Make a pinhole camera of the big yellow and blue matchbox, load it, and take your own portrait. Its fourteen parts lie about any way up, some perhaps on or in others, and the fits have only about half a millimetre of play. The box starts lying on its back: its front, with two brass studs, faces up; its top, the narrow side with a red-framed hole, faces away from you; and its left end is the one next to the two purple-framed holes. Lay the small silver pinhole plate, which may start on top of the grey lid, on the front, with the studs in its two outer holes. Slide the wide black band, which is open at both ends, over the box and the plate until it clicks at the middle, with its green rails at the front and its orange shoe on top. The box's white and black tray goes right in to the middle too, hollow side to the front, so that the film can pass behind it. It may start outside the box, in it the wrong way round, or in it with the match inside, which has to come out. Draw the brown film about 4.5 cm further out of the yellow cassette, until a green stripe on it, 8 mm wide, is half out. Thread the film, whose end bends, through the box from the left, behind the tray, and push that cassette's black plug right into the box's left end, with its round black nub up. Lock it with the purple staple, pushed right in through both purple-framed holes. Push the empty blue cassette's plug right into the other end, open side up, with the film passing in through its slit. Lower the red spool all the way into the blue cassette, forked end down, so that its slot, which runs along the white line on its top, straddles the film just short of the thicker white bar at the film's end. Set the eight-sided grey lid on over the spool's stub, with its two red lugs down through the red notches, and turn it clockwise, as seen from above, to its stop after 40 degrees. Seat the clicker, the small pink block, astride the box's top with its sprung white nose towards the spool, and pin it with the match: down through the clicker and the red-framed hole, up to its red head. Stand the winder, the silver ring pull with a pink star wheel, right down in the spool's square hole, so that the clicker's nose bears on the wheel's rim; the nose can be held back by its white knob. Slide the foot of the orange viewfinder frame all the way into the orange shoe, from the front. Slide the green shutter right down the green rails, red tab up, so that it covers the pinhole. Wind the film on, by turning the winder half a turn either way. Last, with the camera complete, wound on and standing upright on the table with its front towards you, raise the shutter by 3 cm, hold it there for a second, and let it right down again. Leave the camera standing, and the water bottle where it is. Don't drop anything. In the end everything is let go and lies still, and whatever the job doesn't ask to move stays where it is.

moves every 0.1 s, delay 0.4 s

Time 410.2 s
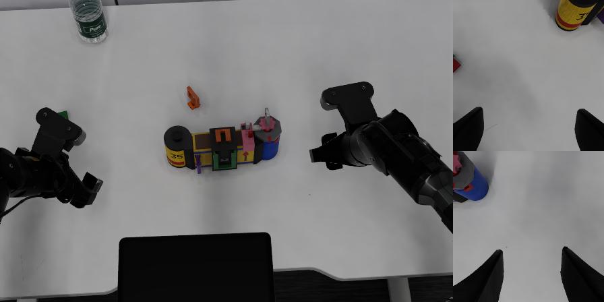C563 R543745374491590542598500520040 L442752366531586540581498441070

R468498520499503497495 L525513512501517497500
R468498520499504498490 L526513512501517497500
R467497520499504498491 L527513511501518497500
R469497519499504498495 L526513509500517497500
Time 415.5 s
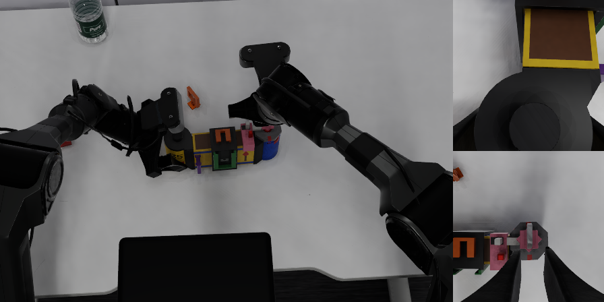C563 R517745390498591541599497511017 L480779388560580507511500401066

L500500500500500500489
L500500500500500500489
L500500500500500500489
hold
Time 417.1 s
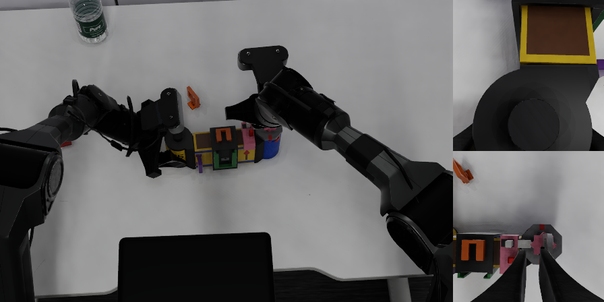C563 R515748391491590542599504513000 L480779388560580507511500401049

R494511508501499505500
R495509507500499504500
R497506505
R498505504
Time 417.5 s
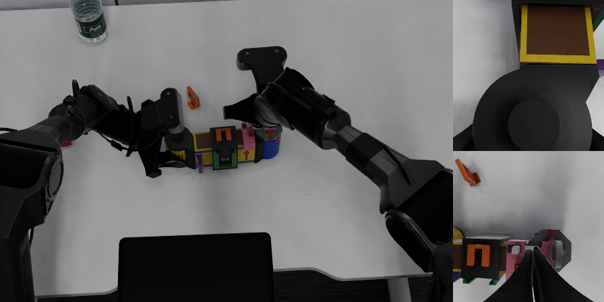C563 R513750392487590542599508515000 L480779388560580507511500401049

R499504504
R499504504
R499504504
R499503503
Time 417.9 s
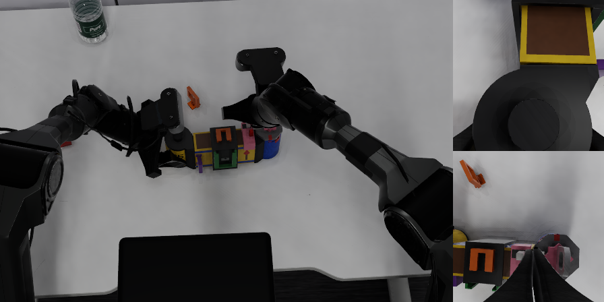C563 R512752393484589542598510516000 L480779388560580507511500401049

R499501502
hold
hold
hold
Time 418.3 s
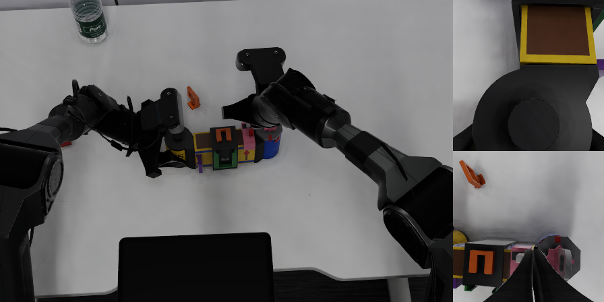C563 R512753393484589542598511515000 L480779388560580507511500401049

hold
R500504501
R500509501
R501513501
R502516500501501500500
R502512500
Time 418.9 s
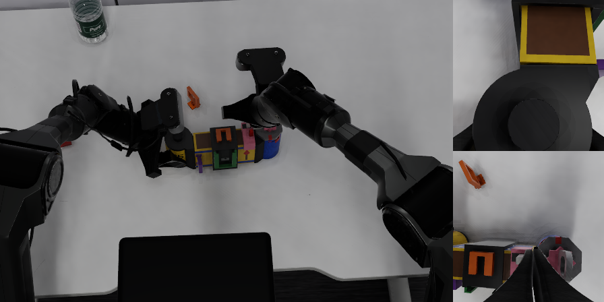C563 R512753393483589542598511515000 L480779388560580507511500401049

R499507500
R497504500
R494502499
R491501498
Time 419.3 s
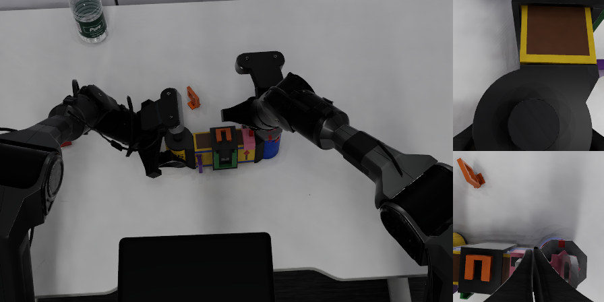C563 R511757394482589542598512516000 L480779388560580507511500401049

R490499499
R489498498
R492498498
R495499497
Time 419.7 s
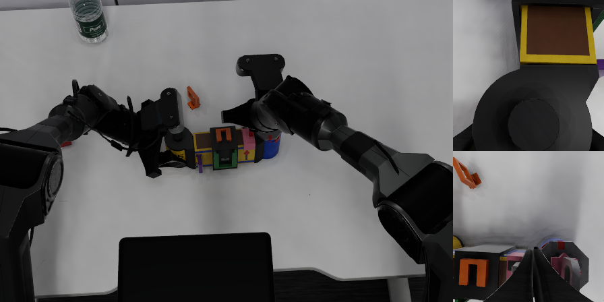C563 R511758394483589542598512514000 L480779388560580507511500401049

R499500497
R500500498
R500500498
R501500498
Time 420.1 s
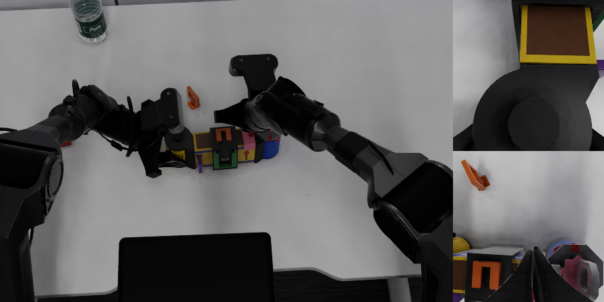C563 R508758394482588543598513515000 L480779388560580507511500401049

hold
hold
hold
hold
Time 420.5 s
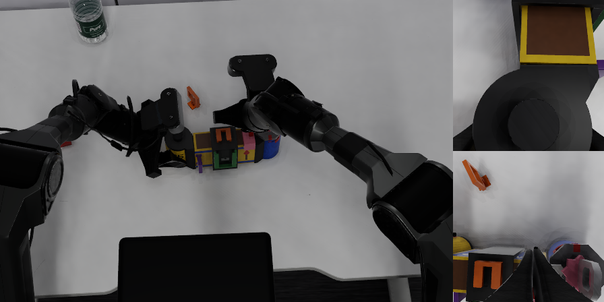C563 R508758394483589543598512515000 L480779388560580507511500401049

R504500500
R509500500
R510496500
R511491499
R510483500
R508476500
R505480501
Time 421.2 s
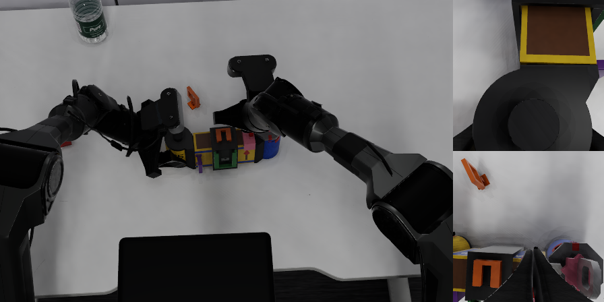C563 R508758394483589543598511515000 L480779388560580507511500401049

R503486501
R502493501
R502495501
R502496502
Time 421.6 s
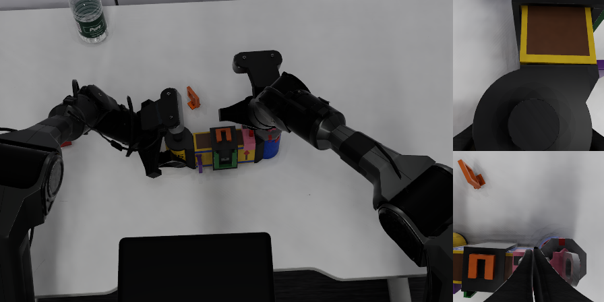C563 R511753394484589543598510515000 L480779388560580507511500401049

R502496502
R501496502
R500497501
R500498501
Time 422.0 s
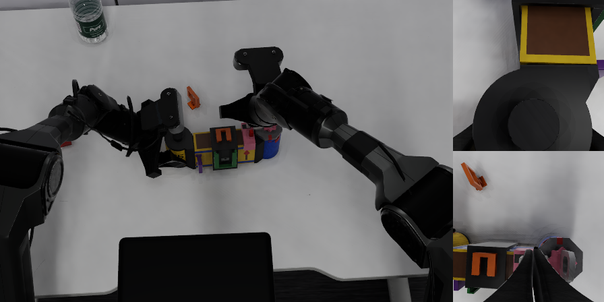C563 R511752393484589542598510515000 L480779388560580507511500401049

hold
hold
hold
hold
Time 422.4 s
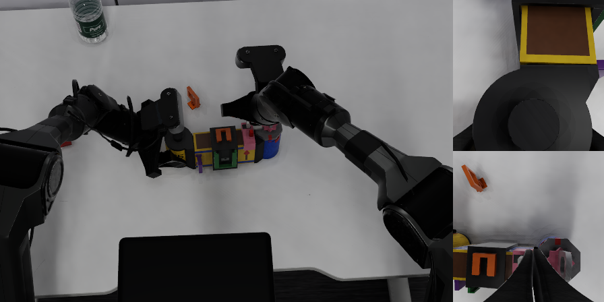C563 R511751394483589543598511515000 L480779388560580507511500401049

R499507500
R499514500
R499517500
R500519499
R501520499
R501520500
R499517500
R497514500
